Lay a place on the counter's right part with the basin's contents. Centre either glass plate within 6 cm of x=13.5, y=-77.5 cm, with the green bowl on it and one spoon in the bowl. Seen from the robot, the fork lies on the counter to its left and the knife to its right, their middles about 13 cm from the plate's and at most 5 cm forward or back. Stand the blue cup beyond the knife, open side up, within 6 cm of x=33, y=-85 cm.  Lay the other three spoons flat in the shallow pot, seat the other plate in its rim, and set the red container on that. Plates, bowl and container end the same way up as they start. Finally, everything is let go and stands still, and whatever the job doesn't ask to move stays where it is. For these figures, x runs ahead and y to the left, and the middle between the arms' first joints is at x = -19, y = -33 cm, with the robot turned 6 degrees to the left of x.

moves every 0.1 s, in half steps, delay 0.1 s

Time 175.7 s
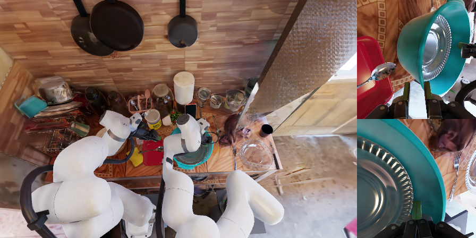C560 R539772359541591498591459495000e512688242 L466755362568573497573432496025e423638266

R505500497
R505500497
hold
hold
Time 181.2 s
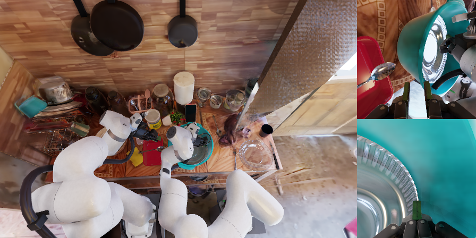C560 R540785365559580511579440516000e508699242 L466755362568573497573432496025e423638266

R504502499
hold
hold
hold
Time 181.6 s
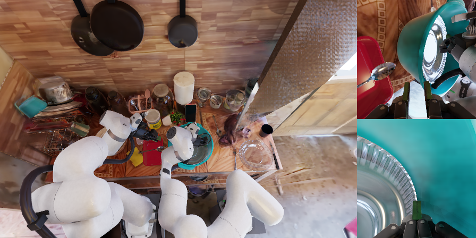C560 R540785365559580512578440516000e507700242 L466755362568573497573432496025e423638266

hold
R501504494499506504500
R499506492499508508500
R500508488498512512500
R498508486498514514500
R496508485496516513500
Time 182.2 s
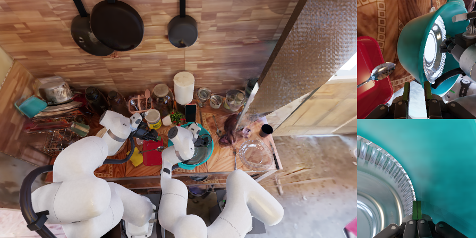C560 R541786364557581511580442513000e507700242 L466755362568573497573432496025e423638266

R497508481495518515500
R495508479495520515500
R494508477493520517500
R492508474493520517500
